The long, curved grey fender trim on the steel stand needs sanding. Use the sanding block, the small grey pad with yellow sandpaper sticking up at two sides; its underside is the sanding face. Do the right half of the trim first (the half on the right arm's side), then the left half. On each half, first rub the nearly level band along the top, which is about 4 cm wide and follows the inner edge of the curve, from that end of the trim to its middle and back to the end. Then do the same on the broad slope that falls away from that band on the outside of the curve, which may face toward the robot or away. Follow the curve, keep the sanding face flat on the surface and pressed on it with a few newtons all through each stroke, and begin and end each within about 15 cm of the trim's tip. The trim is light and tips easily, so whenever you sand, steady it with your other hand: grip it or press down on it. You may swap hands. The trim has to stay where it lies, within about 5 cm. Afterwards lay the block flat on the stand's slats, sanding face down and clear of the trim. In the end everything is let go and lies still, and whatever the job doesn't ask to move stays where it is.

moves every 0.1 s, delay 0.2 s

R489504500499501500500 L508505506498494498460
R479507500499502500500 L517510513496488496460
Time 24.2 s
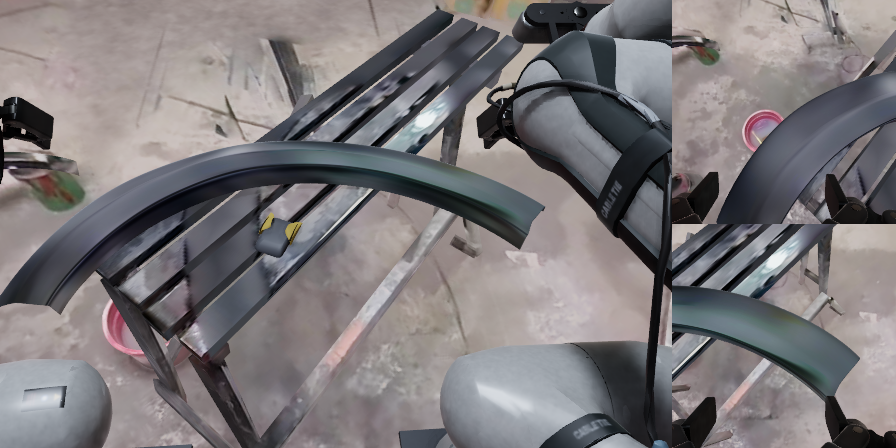C551 R566608376495589545600501508089e569556226 L401605363497587548600500506089e434556216

R460514501497505500500 L527515521493478493460
R446520501496507501500 L534519529490471490460
R433525502494509501500 L535519533488466489460
R426528504494511501500 L532517535487464488460
R423529506493513501500 L530515535487463487460
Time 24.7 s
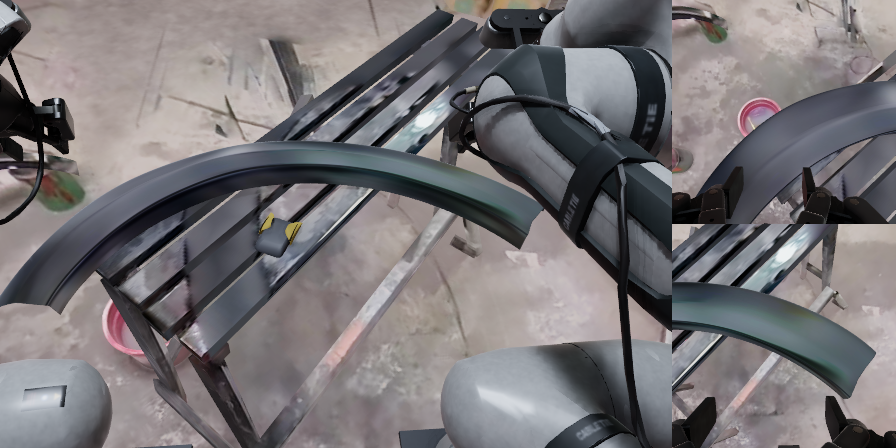C551 R555611375497591542600501505089e568555228 L408610366494591542596494526049e436552221

R421530507492514501500 L530514534487463487467
R420528508491515502500 L531514531486463486478
R418527510491515502500 L532513529486463486489
R416527510490515503500 L532513528486463485500
R415528510490515503500 L532512528486463485500
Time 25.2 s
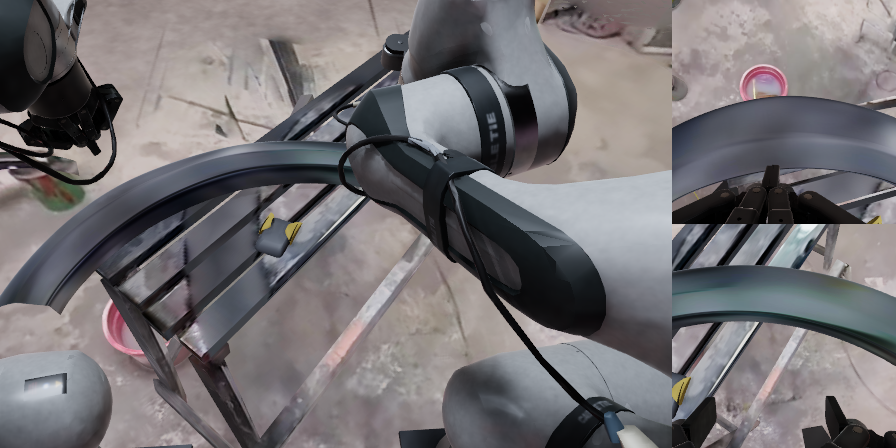C551 R528622373503594534599500489089e564545238 L419617376492596526575488566001e441539241

R415530511490514503500 L533513528486463485500
R416532512490514503500 L533513528485463486500
R421534512491513503500 L535515529485463486500
R426535512491512503500 L536516530486463486500
R443534512493509503500 L538519531486463485500
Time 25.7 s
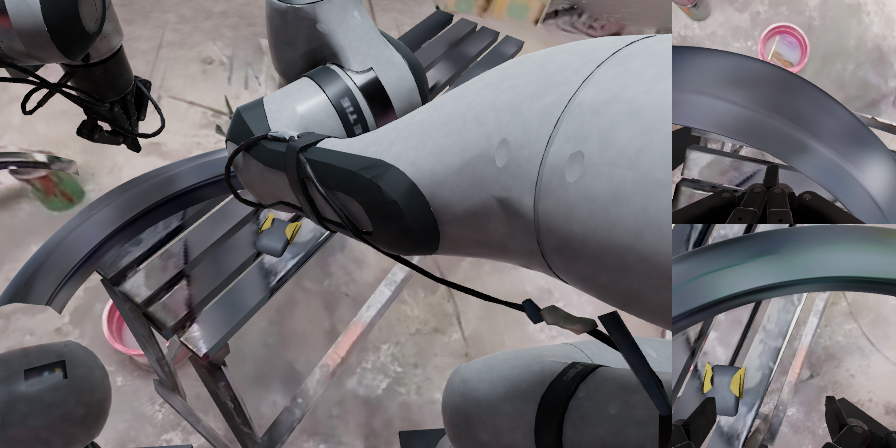C551 R499632373507597524596499473089e555534258 L429624384500600510536491593000e440532260

R457533512495507502500 L539521532486463485500
R474523511497505502500 L534524528487467487500
R485513509499504501500 L530526525488472488500
R492504508 L521517518492481492500
R496499507 L514508515496488495500
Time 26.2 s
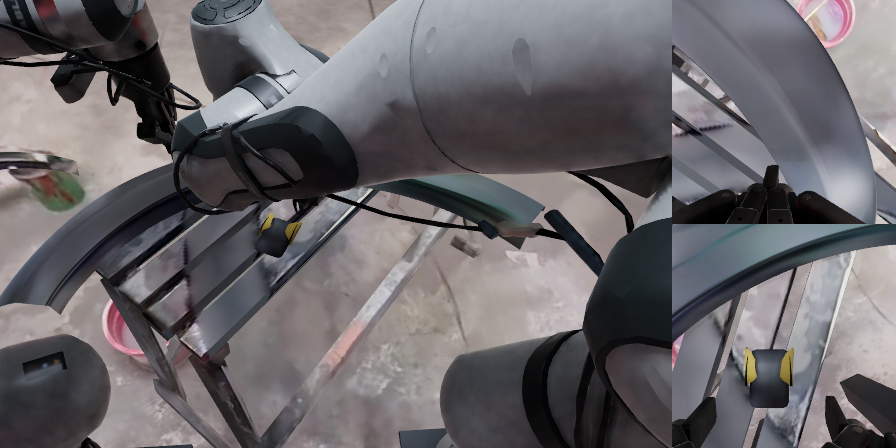C551 R482643374507598516594499465089e548530278 L440633392514599497493503600000e433529279

R497498506 L508499512499493497500
R499498506 L506494510501496498500
R499499505 L505493508501497499500
R500500504 L505494507
R500501502 L504496505
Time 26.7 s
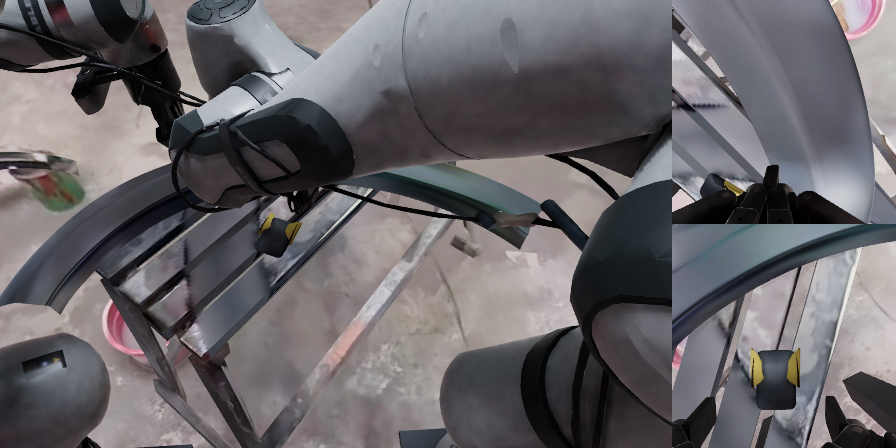C551 R481644375507598516593499464089e547529281 L444638395520598493482510598000e429529287

L502498503
hold
hold
hold
hold
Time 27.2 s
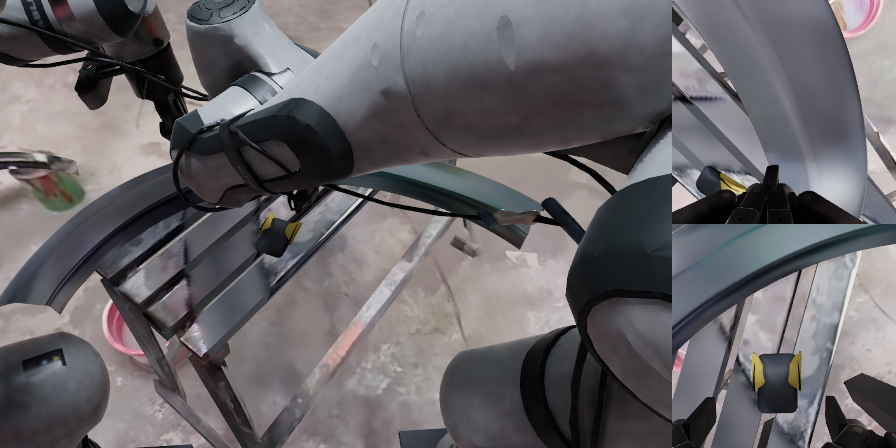C551 R481644376507598516593499463089e547529282 L445636396520598495480509598000e429529287

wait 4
R500509500 L501509500
R500519499499499500500 L501518500
R500533499 L501527500
R502543498 L499533499
R502547498 L498531497
R502547497 L497526497
R502536498 L497520496
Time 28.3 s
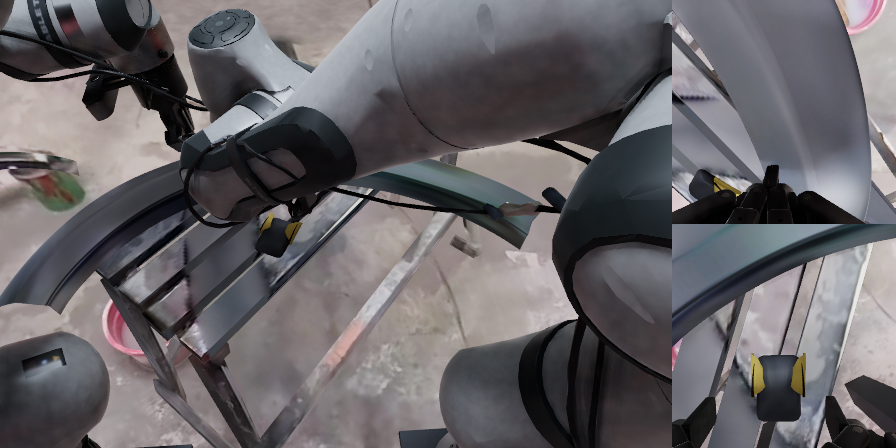C551 R480651376507598517593499464089e546529287 L446642397522597494480510597000e428529290

R501526498 L496515495501501502500
R502516498 L496512494502501503500
R502510498 L495510494502501503500
R503506498 L496508494501502503500
R503505498 L496508494501502503500
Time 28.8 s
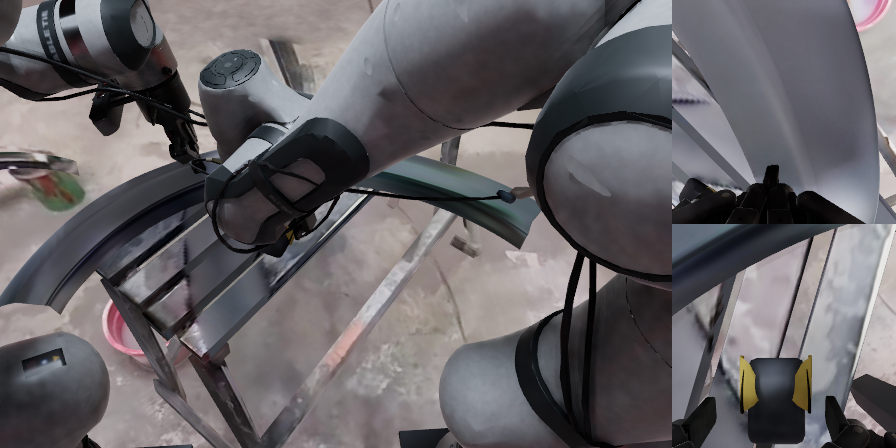C551 R480662376507599515593499464089e546530298 L446648397523597494480511597000e426530293

R504504499 L496508494501502503500
R504504499 L496508494501502503500
R505503499 L496508494501502503500
R505503499 L496508494501502503500
R504503499 L496508494501502503500
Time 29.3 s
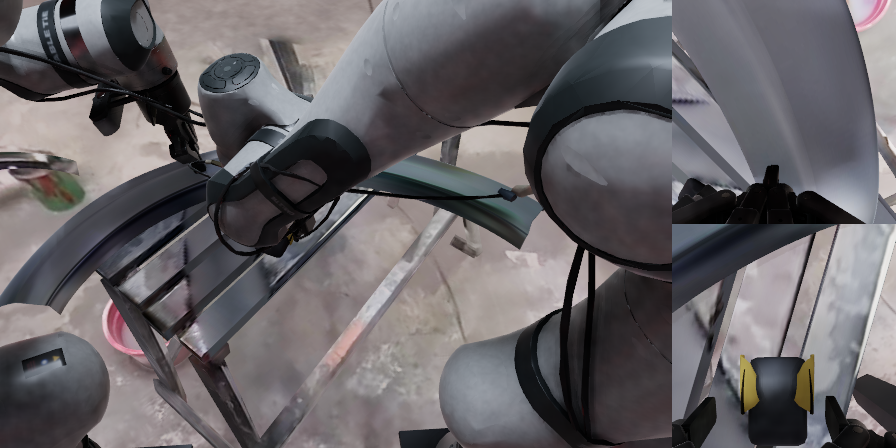C551 R479663376507599515593499464089e546530299 L446648397523597494480511597000e426530293

R504503498 L496508494501501503500
R504503498 L496508494
R503502498 L496507494
R503501499 L496507494
L496507494
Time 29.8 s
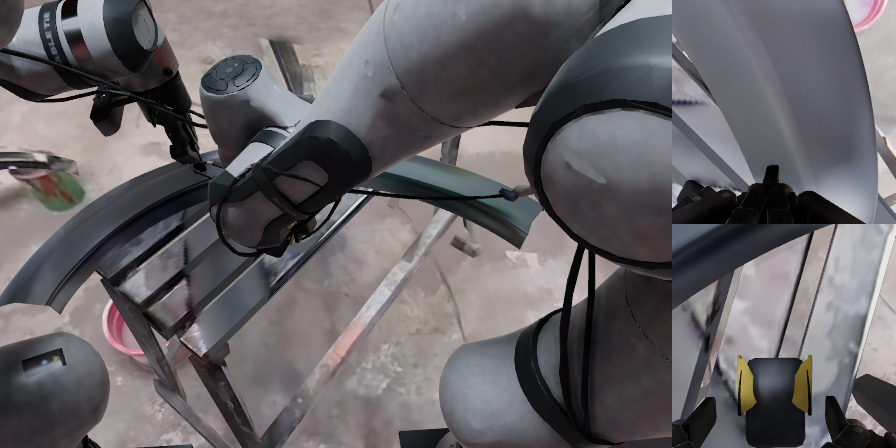C551 R480664376507599515593499464089e546530299 L446648397522598495480509598000e426530293

L496507494
L496507494
L496507494
L496507494
L496507494
L496507494
L496507494
L496507494
L496507494
L496507494
L496507494
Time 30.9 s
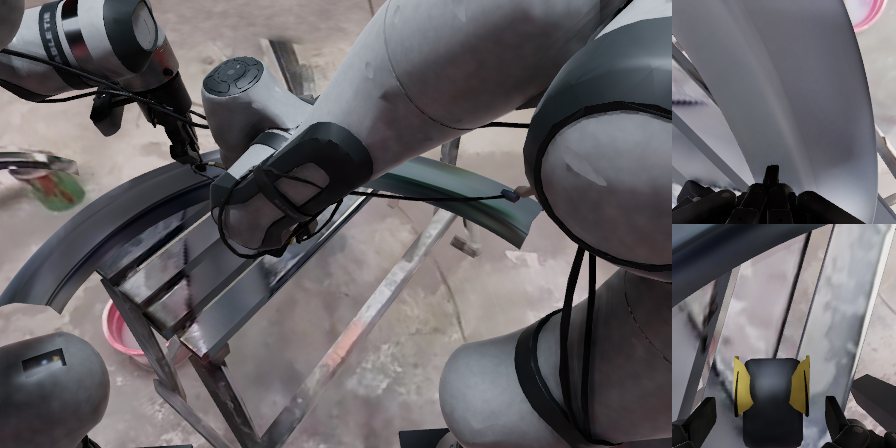C551 R480664376507599516593499464089e546530299 L446648397522598495480509598000e427530292

L496507494
L496507494
R499500500500500501460 L496507494
R499500500500500501460 L496507494
R499500500500500501460 L496507494
R500500500500500501460 L496507494
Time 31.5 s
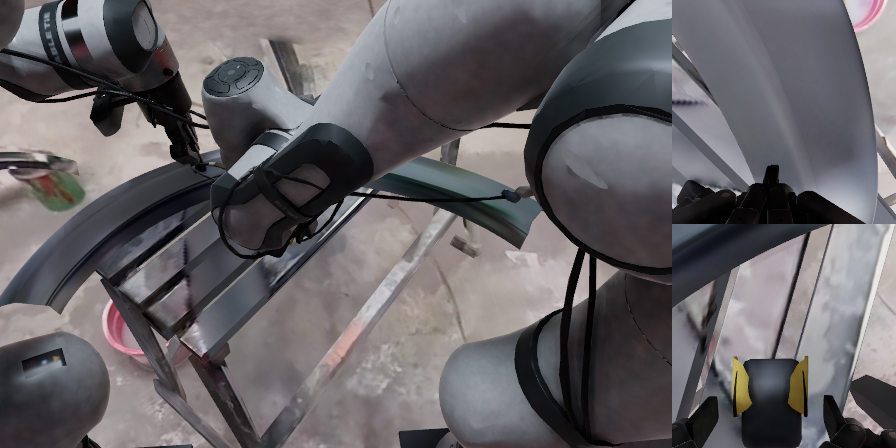C551 R481664376507598516593499464081e546530298 L446648397522598495480509598000e427530292

R500500499500500501460 L496507494
R500500499499500500460 L496507494
R500500500499500500460 L496507494
R499500500499500500460 L496507494
R499500500499500500460 L496507494
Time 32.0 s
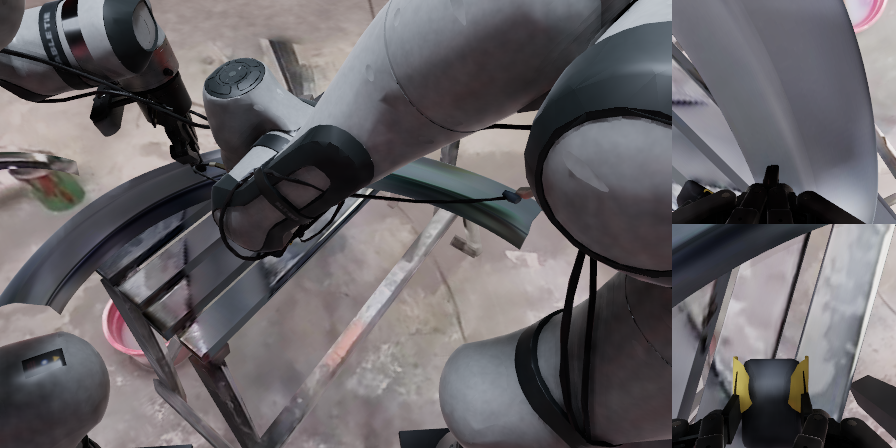C551 R481664376507598516593500464051e546530298 L446648397522598495480509598000e427530292

L496507494
L496507494
L496507494
L496507494
R499488500 L497510493
R499476500 L498513493
R503455501 L499515493
R508436503501500499490 L500517493
R527428505502501500490 L500517493
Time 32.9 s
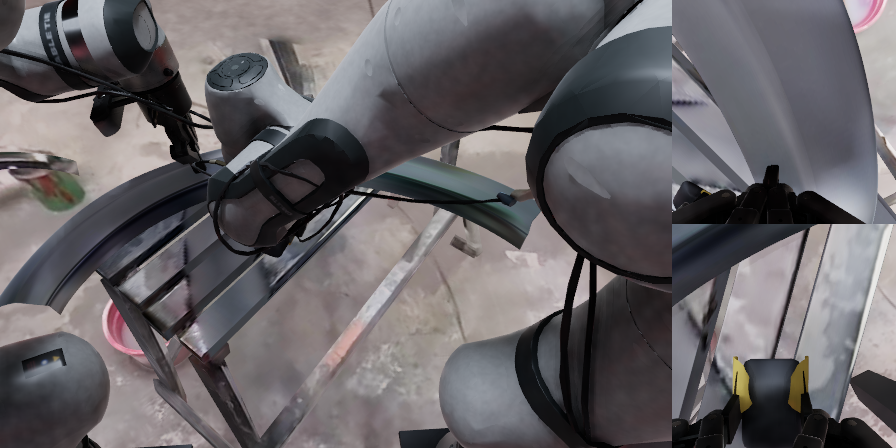C551 R480662375505599513593500463051e547530295 L446648397521598495480509598000e427530292

R546428506503503501490 L500517493
R567443507503504501490 L500516493
R581460506502505502490 L500516493
R589480504501506502490 L500516493
R591493503501507503490 L500516493
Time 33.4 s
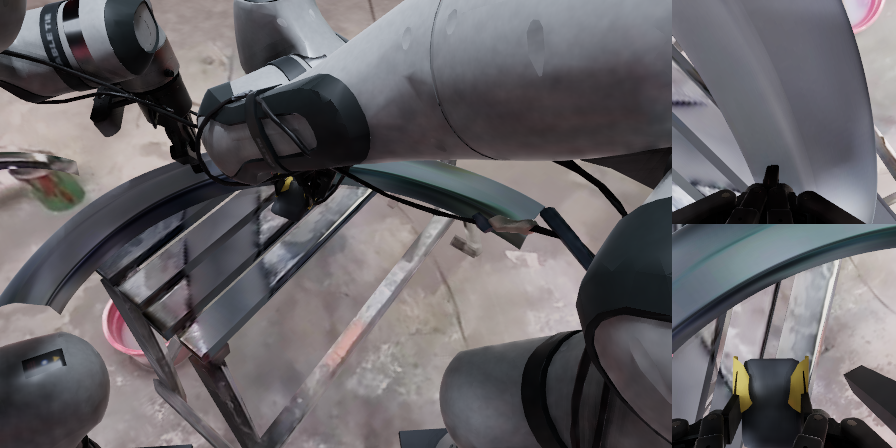C551 R492641378504599513591502459051e549530277 L446648397521598496480508598000e427530292

R590500502500507503490 L500516493
R589502503500508503490 L500516493
R588502505500508503490 L500516493
R587502506500508504490 L500516493
R587502507500507504490 L500516493
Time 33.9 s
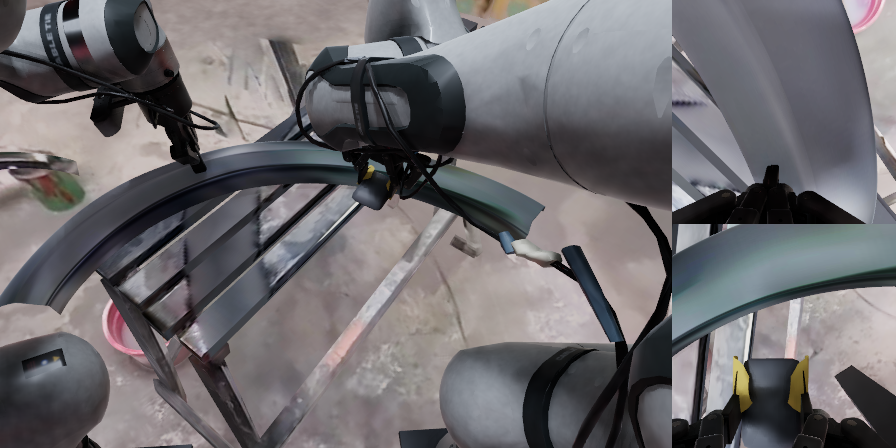C551 R525638382501599511586505450051e553531265 L446648397521598496480508598000e427530292

R588503508500507503490 L500516493
R588505509501507502490 L500516493
R588508510500507501490 L500516493
R585516511500506501490 L500516493
R581523513499505500490 L500516493
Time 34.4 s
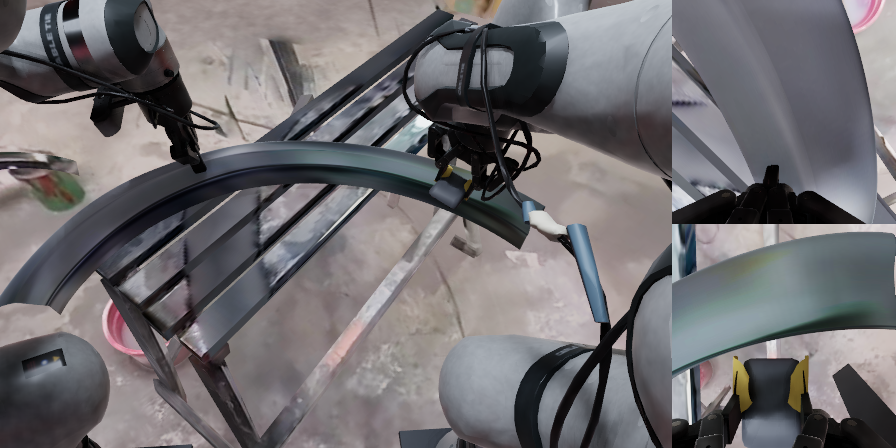C551 R556639384495599510580510441051e555531265 L446648397521598496480508598000e427530292

R563532513 L500516493
R546538513499501499490 L500516493
R526533512 L500516493
R514525510 L500516493
R508516508 L500516493
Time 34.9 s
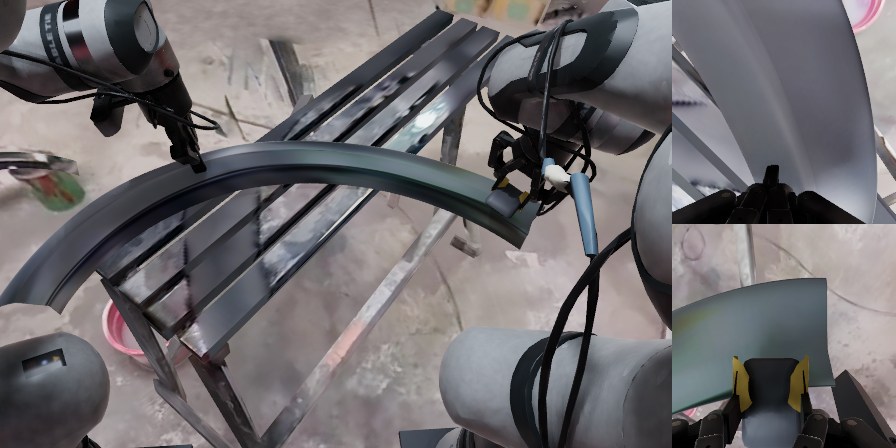C551 R580648386492599511575513435051e558529274 L446648397521598496480508598000e427530292

R506509507 L500516493
R506504507 L500516493
R505503506 L500516493
R505502506 L500516493
R505502505 L500516493
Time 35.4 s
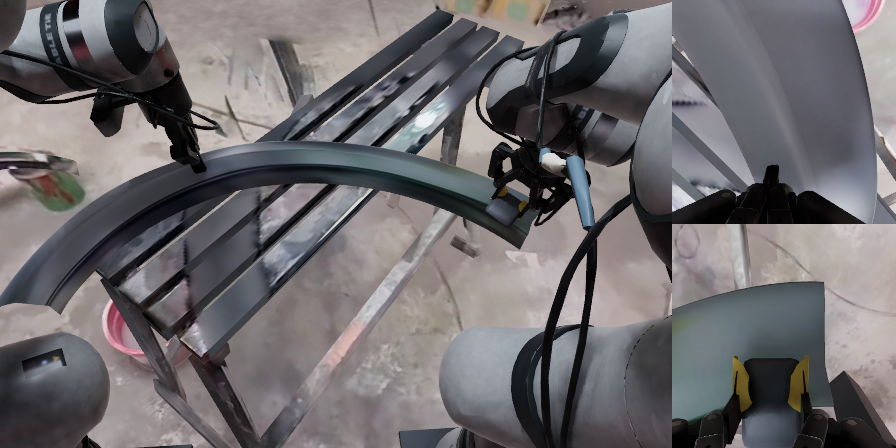C551 R581653387492599510575512435051e560528281 L446648397521598496480508598000e427530292

R505501505 L500516493
R505501505 L500516493
R504501504 L500516493
R504501503 L500516493
R503501502 L500516493
R502500502 L500516493
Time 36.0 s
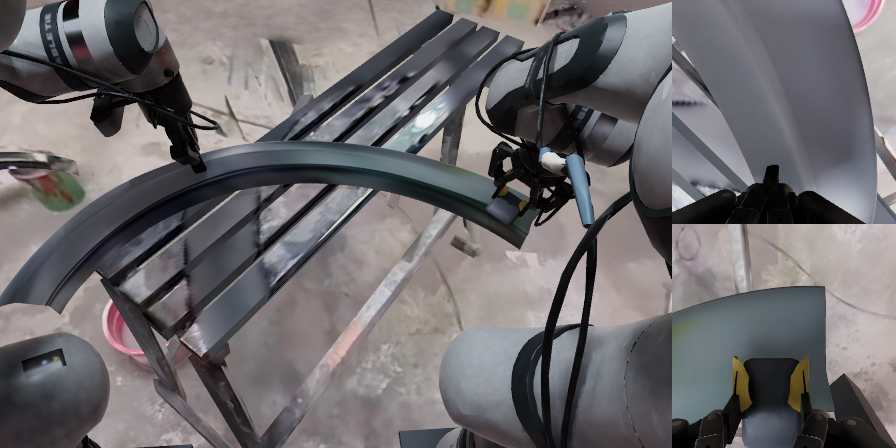C551 R582654388493599511576512436051e560528281 L446648397521598496480508598000e427530292

L500516493
L500516493
L500516493
L500516493
L500516493
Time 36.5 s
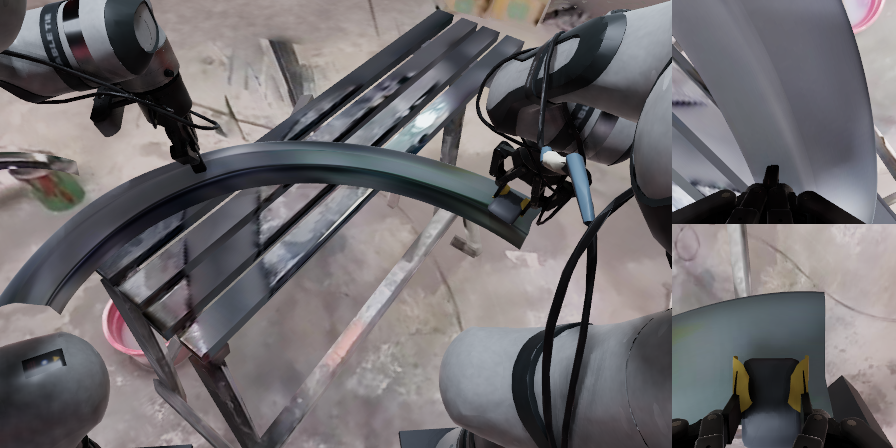C551 R583654389494599510576512436051e560528283 L446648397521598496480508598000e427530292

L500516493
R487503506499499498490 L500516493
R475507514498496497490 L500516493
R463510521498495496490 L500516493
R465510521498496496490 L500516493
R463506521498494497490 L500516493
R462501520498493498490 L500517493
R455500520498491499490 L501516493
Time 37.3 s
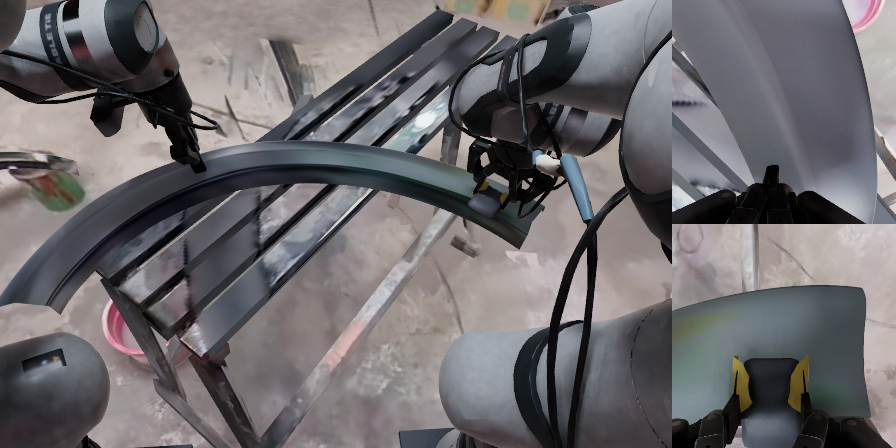C551 R574655393497600509581508442051e560528286 L446648397521598496480508598000e427530292

R460500515497493499490 L501516493
R458500514497492499490 L501517493e497501506
R500500500500500500490 L501517493
R500500500500500500490 L501516493
R506500497 L501516493
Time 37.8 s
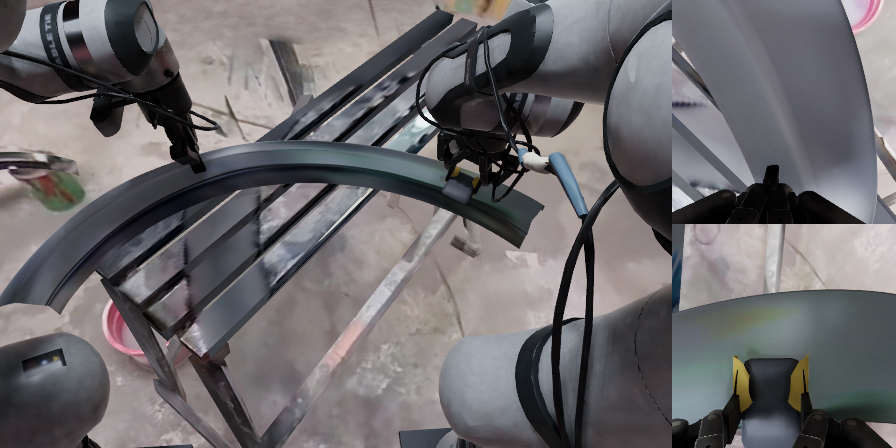C551 R562654400498600510587507451051e560528291 L446648397520598496480508598000e427530292

R504500497 L501516493
R502500497 L501516493
R502500497 L501516493
R502500497 L501516493
R502500497 L501516493
R501500497 L501516493
R500500497 L501516493
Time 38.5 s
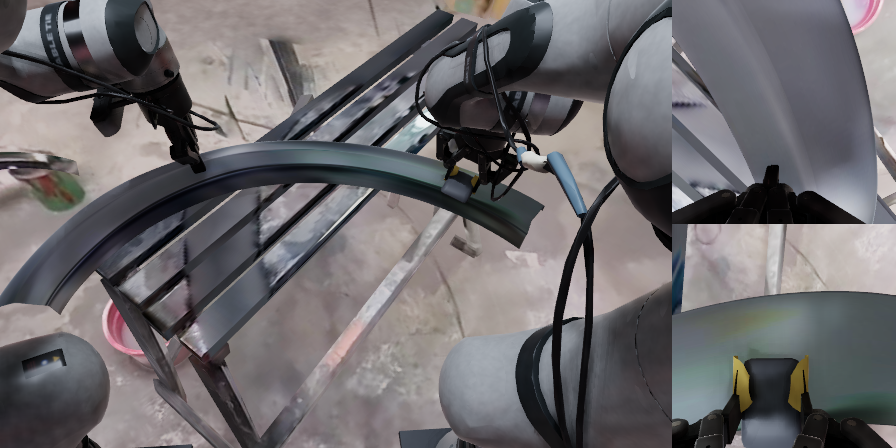C551 R563654400498600510587507450051e560528291 L446648397520598496480508598000e427530292

R499500498 L501516493
R498500498 L501516493
R499499499 L501516493
R499499499 L501516493
L501516493
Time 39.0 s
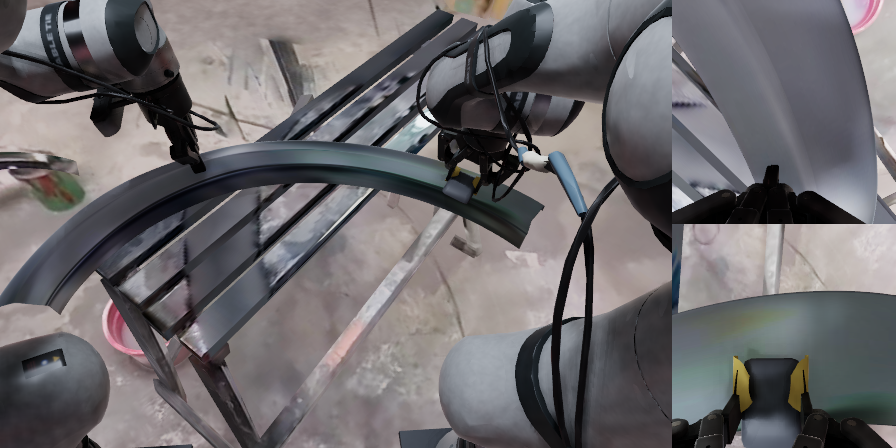C551 R563654400498600509586507450051e560528291 L446648397520598496480508598000e427530292

L501516493
L501516493
L501516493
L501516493
L501516493
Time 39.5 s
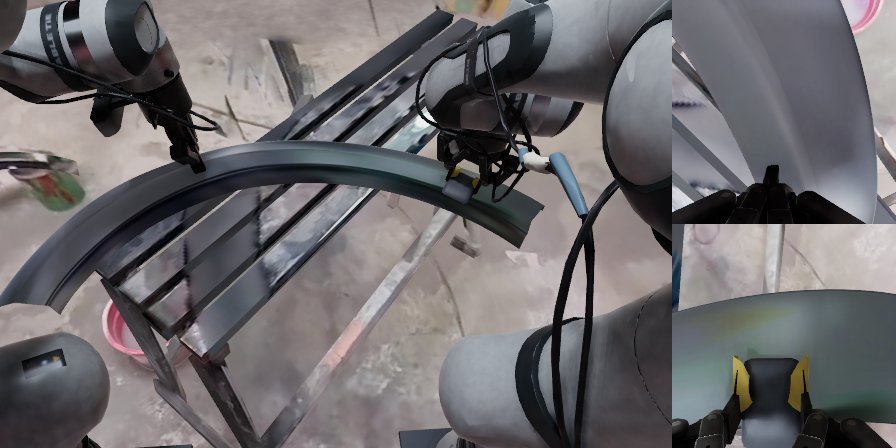C551 R563654400498600509587507450051e560528291 L446648397520598496480508598000e427530292

R492504503499499502490 L501516493
R485508506497498505490 L501516493
R471507511497494504490 L501516493
R460505517497491503490 L501516493
R449504521497488502490 L501516493
R454505519497490502490 L501516493
R453505518496489501490 L501516493e496501507
R454505518496489501490 L501517493e496501507
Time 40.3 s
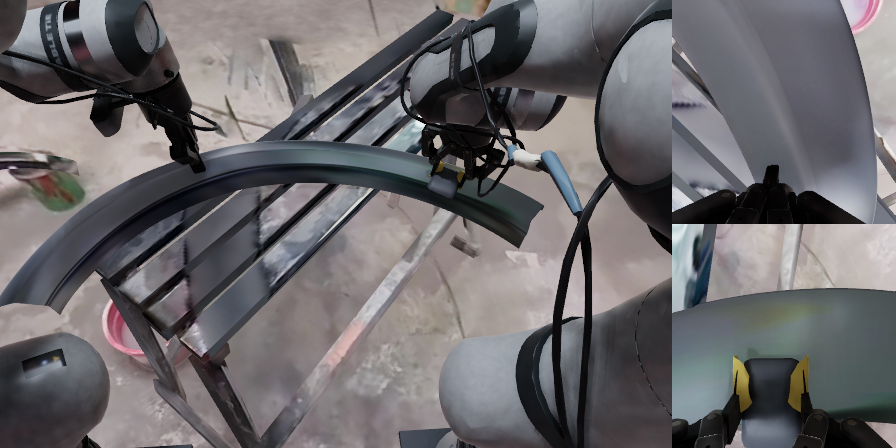C551 R554653403496599510590508457051e559528293 L446648397520598497480507598000e427530292

R449505519496487500490 L502516493
R457505516496489500490 L502516493
R456506515496489500490 L502516493
R456505514496489500490 L502516493
R451505514496488501490 L502516493
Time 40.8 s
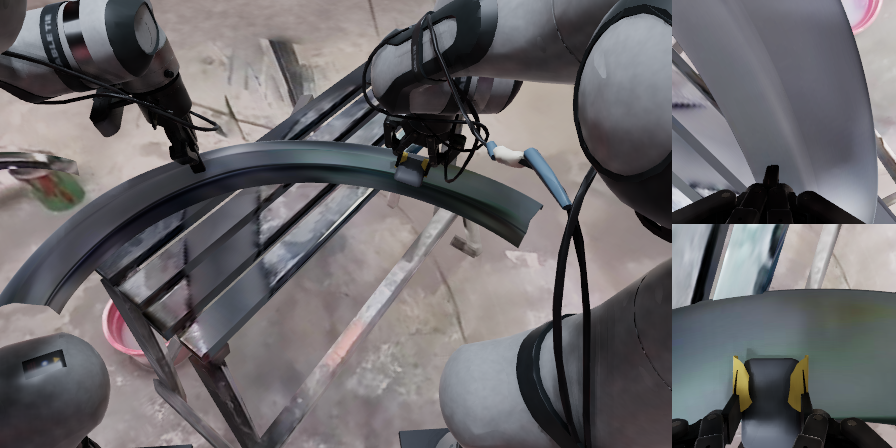C551 R539652407495599509595508469051e558529298 L446648397520598497480507598000e427530292

R458506512496489501490 L502516493
R456506511496489501490 L502516493
R454506510496488501490 L502516493
R450505510496487501490 L502516493
R457505509496490500490 L502516493
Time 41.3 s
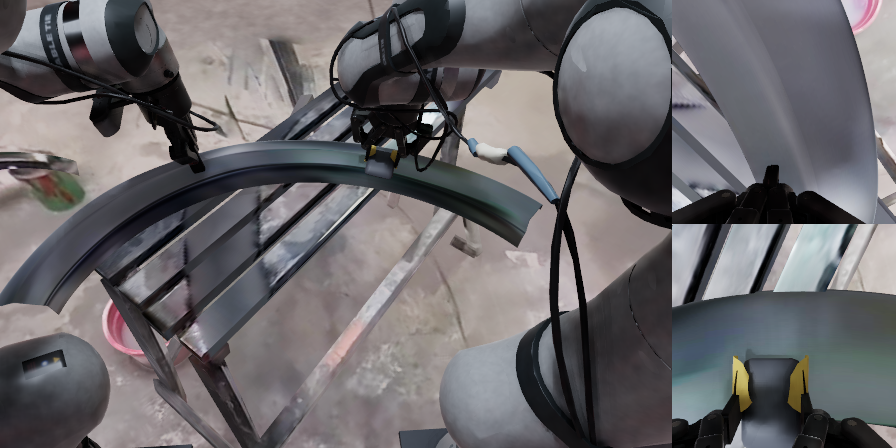C551 R525651410493599508598508481051e556530303 L445648397520598497480507598000e427529292

R455506508496489500490 L502516493
R454505507497489500490 L503516493
R450505507497487500490 L503516493
R458506506497489499490 L503516493
R457505505497489499490 L503516493
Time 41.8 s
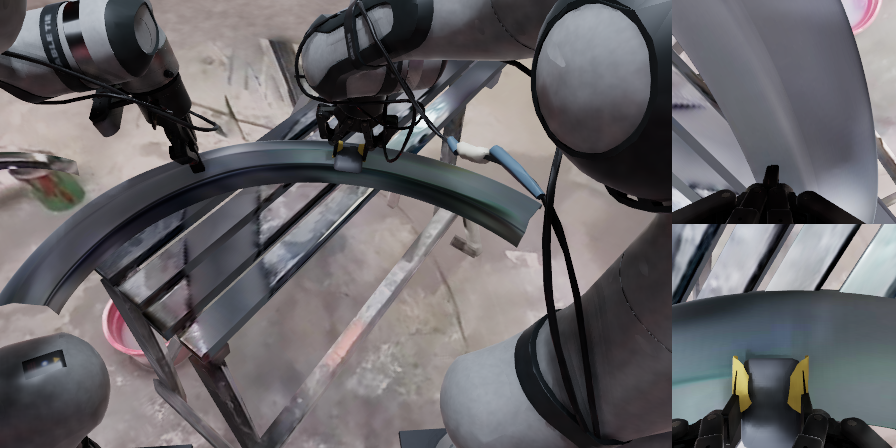C551 R510650412491599507599509493051e554531307 L445648397520598497480507598000e427529292

R456506504497490498490 L503516493
R451505503497489498490 L503516493
R459506503497491498490 L503516493
R457505501497491498490 L503516493
R456505500498491498490 L503516493
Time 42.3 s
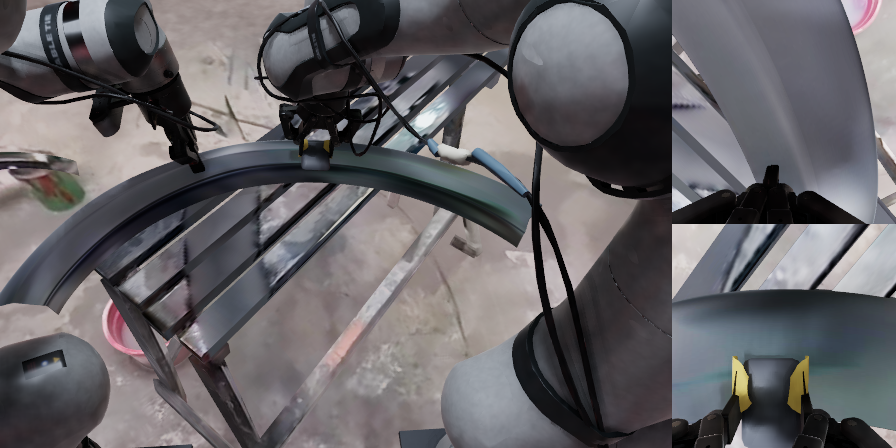C551 R494649412491599506599509507051e551532312 L445648397520598497480507598000e427529292

R452505498498490497490 L503516493
R460505499498492497490 L503516493
R485505499499497497490 L503516493
R509506500499502498490 L503516493
R532507502499507498490 L503516493
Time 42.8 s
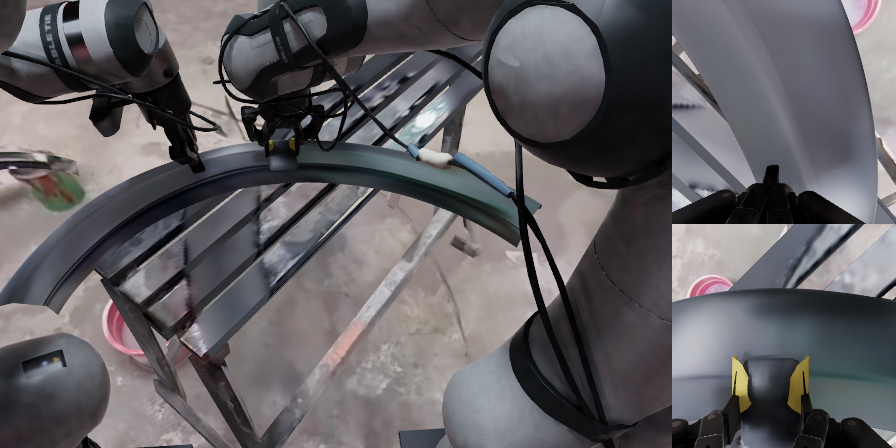C551 R479648409491599505598508519051e548534315 L445648397520598497480507598000e427529292

R546507502499509499490 L503516493
R555507500499511500490 L503516493
R545507498499509500490 L503516493
R544507497499509500490 L503516493
R500500500500500500490 L503516493
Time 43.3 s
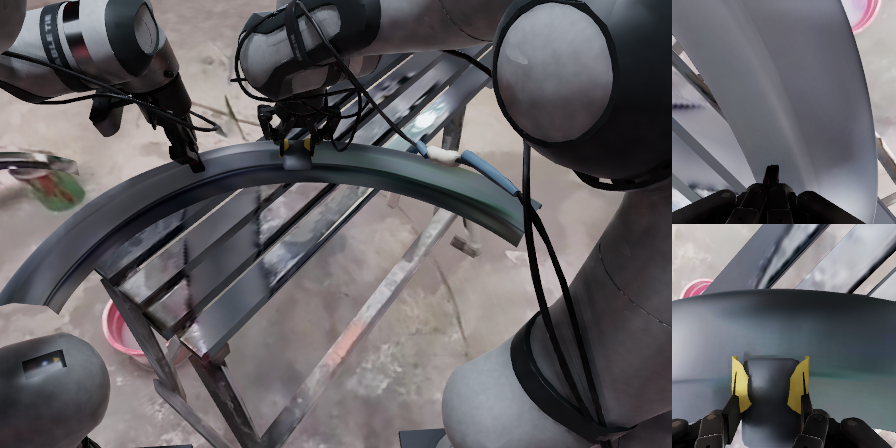C551 R489649411492599506599508512051e550533314 L445648397520598497480507598000e427529292

R500500500 L503516493
R490498501 L503516493
R491498501 L503516493
R494499502 L503516493
R496499503 L503516493
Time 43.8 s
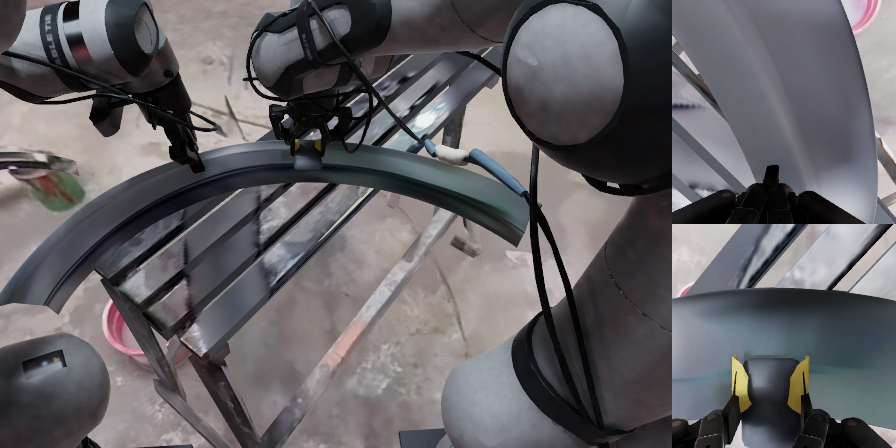C551 R492649411492600506599507510051e551533312 L445648397520598497480507598000e427529292

R497500503 L503516493
R497500503 L503516493
R497500503 L503516493
R498501502 L503516493
R499502502 L503516493
R500502502 L503516493
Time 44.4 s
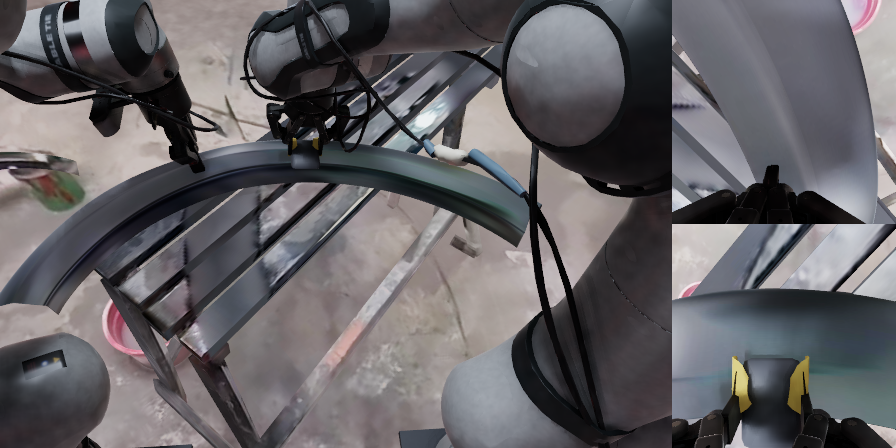C551 R491648411492599506599508511051e550533312 L445648397520598497480507598000e427529292

R500503502 L503516493
R500502502 L503516493
R500502501 L503516493
L503516493
L503516493
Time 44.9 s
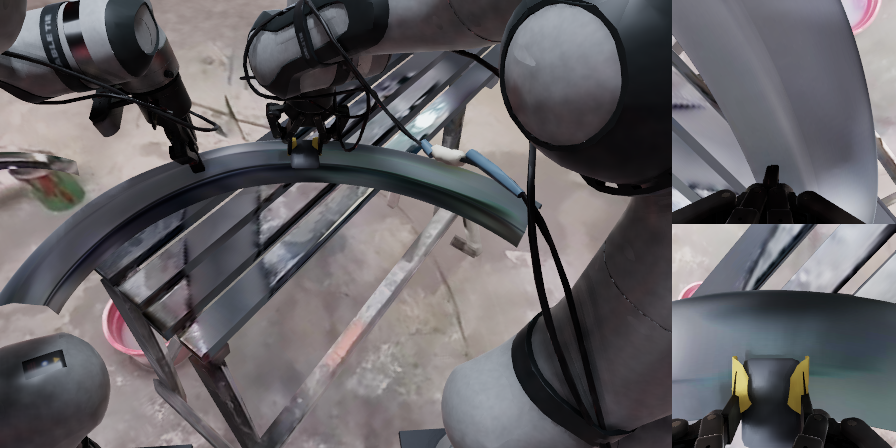C551 R491648412492599506599508511051e550533313 L445648397520598497480507598000e427529292

L503516493
L503516493
L503516493
R508505500501503498490 L503516493
R515510500501505496490 L503516493
R529510498501508497490 L503516493
R541509495500512498490 L503516493
R551507492500514499490 L503516493
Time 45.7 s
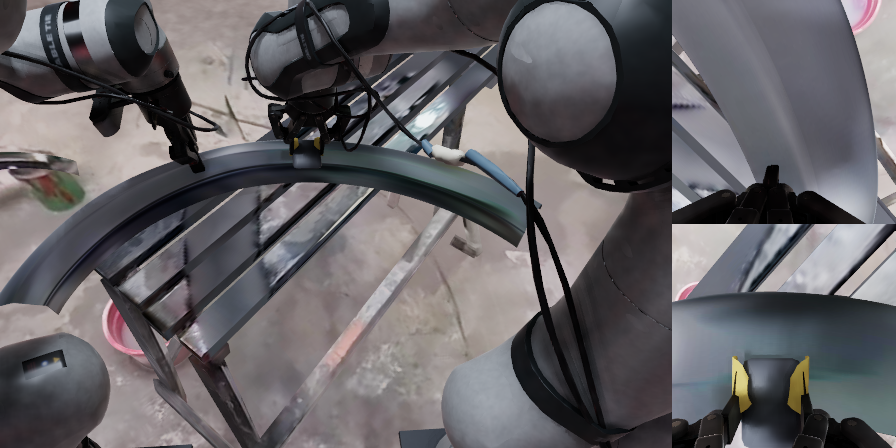C551 R492649412493600506599507510051e550533313 L445648397520598497480507598000e427529292

R547507490500513499490 L503516493
R550507487500513499490 L503516493
R550507485500514500490 L503516493
R554507485501516500490 L502516492
R544507485501513500490 L502516492
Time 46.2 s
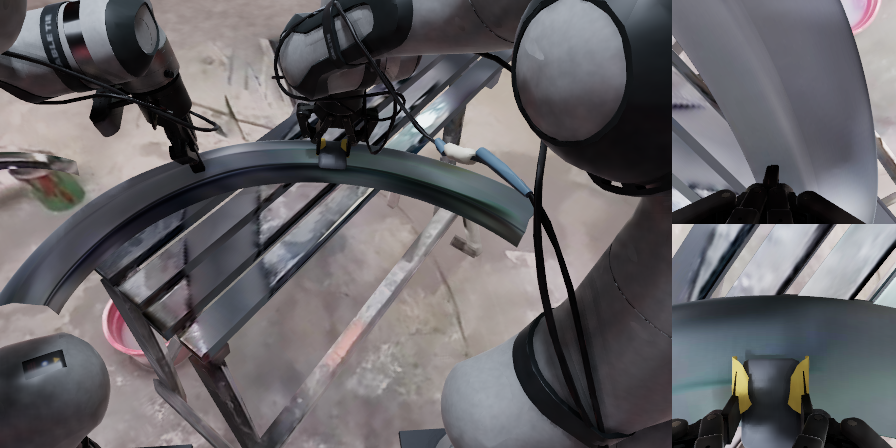C551 R505650414494600506600506499051e553532311 L445648397520598497480507598000e427529292

R545507484501514500490 L502516492
R545507482500514500490 L502516492
R550507480500515500490 L502516492
R542507482500513500490 L502516492
R544507480500513500490 L502516492
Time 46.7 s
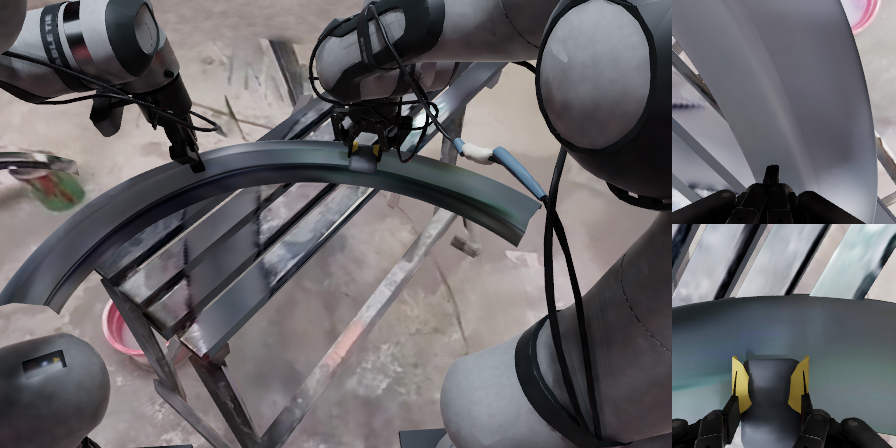C551 R520651412495600507599506487051e555530306 L445648397520598497480507598000e427529291

R544507478501514500490 L502516492
R500500500500500500490 L502516492
R500500500 L502516492
R491499501 L502516492
R492500500 L502516492
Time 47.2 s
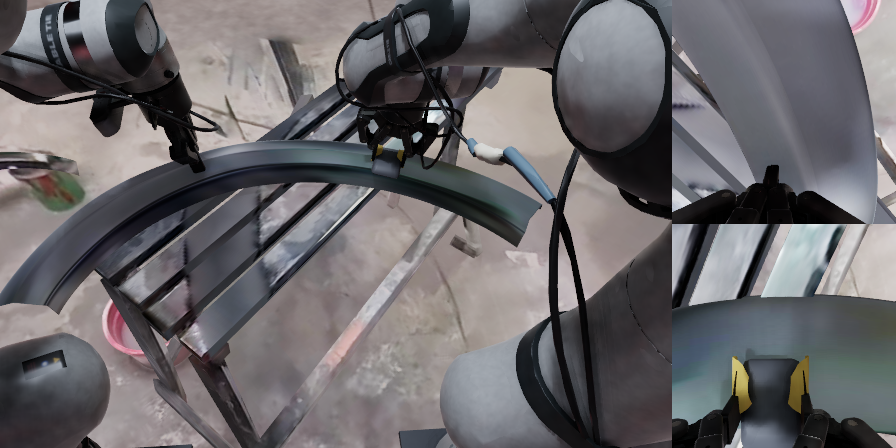C551 R529652411496600508598506479051e557530304 L445648397520598497480507598000e427529291

R497501499 L502516492
L502516492
L502516492
L502516492
L502516492
L502516492
L502516492
L502516492
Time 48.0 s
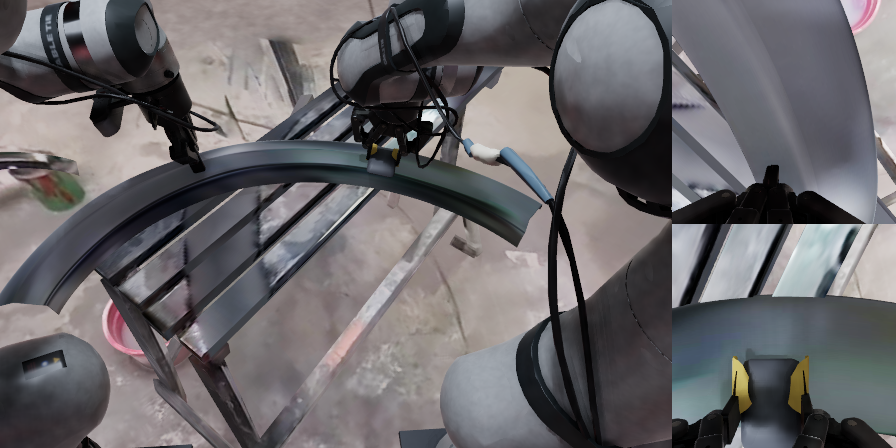C551 R527652412495600508598506482051e556530304 L445648397520598497480507598000e427529291

L502516492
L502516492
L502516492
L502516492
L502516492
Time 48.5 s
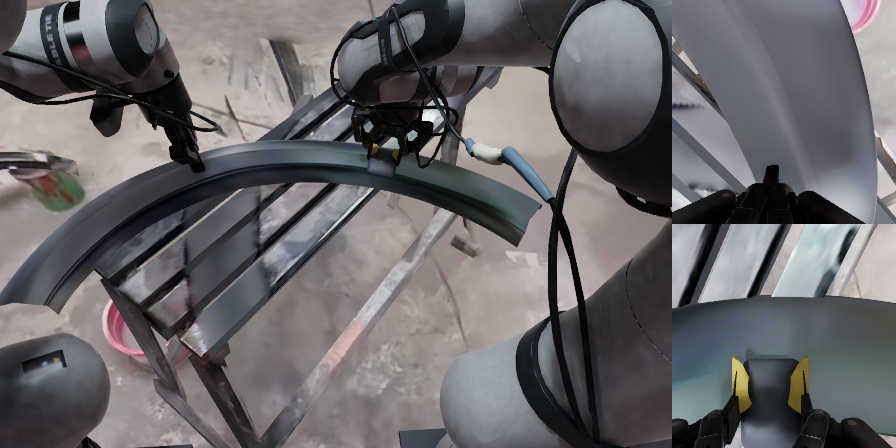C551 R527652412496600508598506482051e556530304 L445648397520598497480507598000e427529291

R505502494499503497490 L502516492
R510504489498505495490 L502516492
R524504485499509495490 L502516492
R538505481500512495490 L502516492
R550505478501514496490 L502516492
R544505479501511497490 L502516492
R544505476501512498490 L502516492
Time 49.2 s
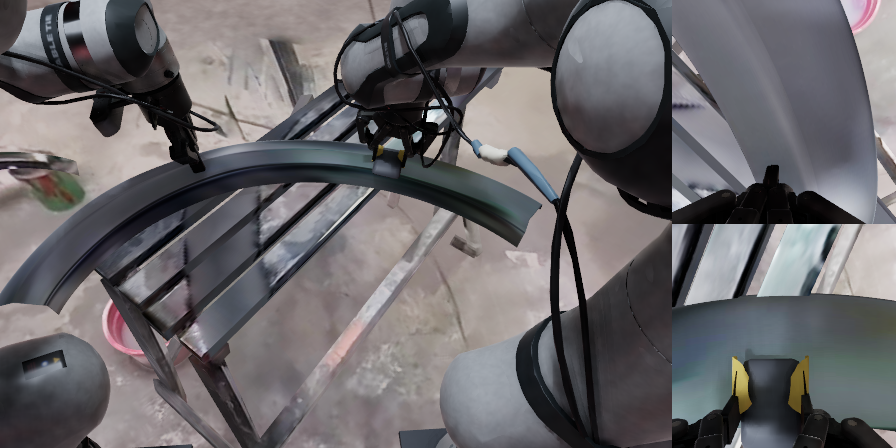C551 R532652411499600507597503476051e557530303 L445648397520598497480507598000e427529291

R544506475501513499490 L502516492
R548507473501515500490 L502516492
R538506477501513501490 L502516492
R538506476502513501490 L502516492
R538506474502513502490 L502516492e495501508
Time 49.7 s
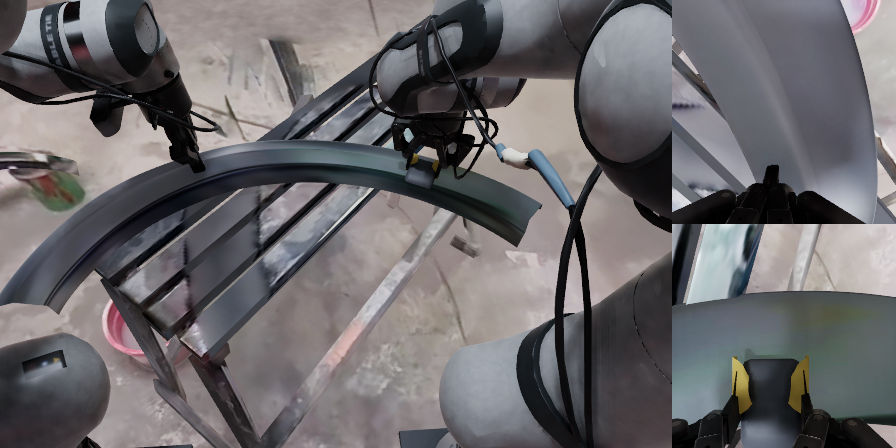C551 R547653406501600506593501464051e559529298 L446648397520598497480507598000e427529291

R541506472503514502490 L502516492497500499500e495501508
R532505476503512502490 L502516493
R532506474503511502490 L502516493497500499500
R532507473503511503490 L502516493
R537509470503512503490 L502516493
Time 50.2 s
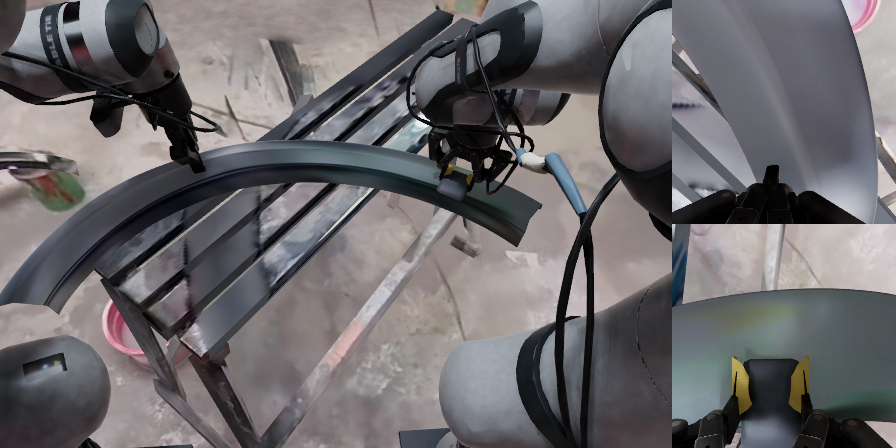C551 R562654400501600506588502453051e560528293 L446648397520598497480507598000e427529291

R529508475503509502490 L502516493
R526500475502509504490 L501516493
R522492476501509506490 L501517493e496501508
R526489490499508507490 L501516493
R530487504498506507490 L501516493
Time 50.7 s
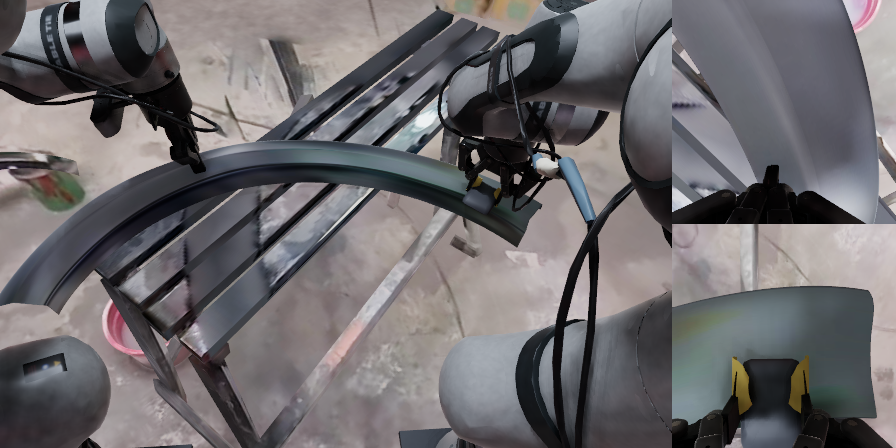C551 R573655394500600506582504443051e561528289 L446648397520598497481507598000e427529291

R523490510498504505490 L501516493
R520498517498503504490 L501516493
R517507519497502504490 L501516493
R516513519496502504490 L501516493
R514513517496501504490 L501516493
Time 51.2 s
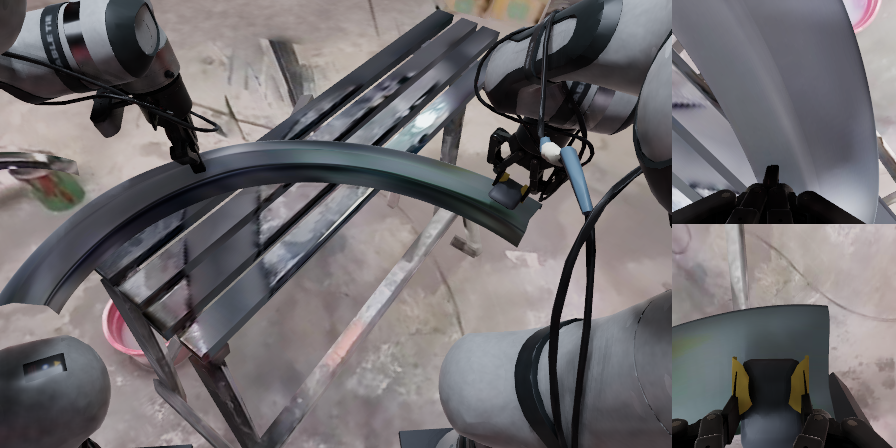C551 R583652395496600504578506438051e563528289 L446648397520598497481507598000e427529291

R512513515497501503490 L501516493
R509511513497501503490 L501516493
R507509510498501503490 L501516493
R506507509498501503490 L501516493
R506507508499501502490 L501516493
